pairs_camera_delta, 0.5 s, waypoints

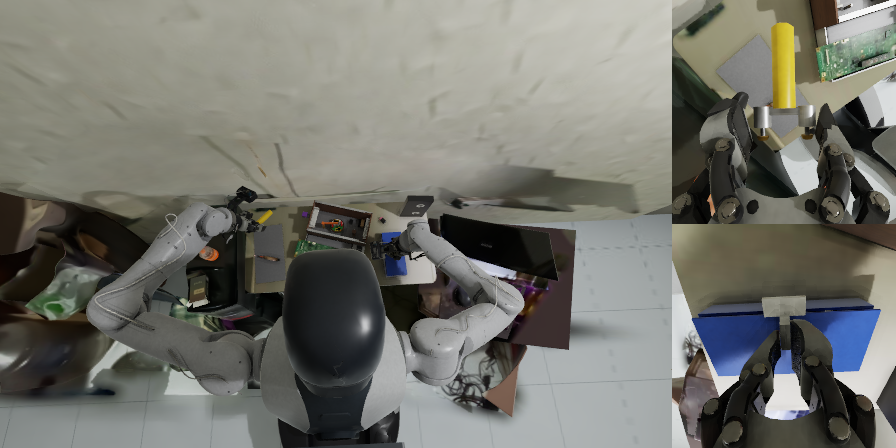R 221 118 1285, -28 32 91, -9 -95 31, 9. L -294 2 1141, 37 7 92, 85 37 -37, 59. Camera 1280, -2 -31 -95

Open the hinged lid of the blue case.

R: position x=+26 y=-10 z=-22 rotation rx=-1.9 ry=-19.5 rz=+7.3 grip=-4 | L: position x=+0 y=+0 z=+0 rotation rx=+0.0 ry=+0.1 rz=+0.0 grip=-41
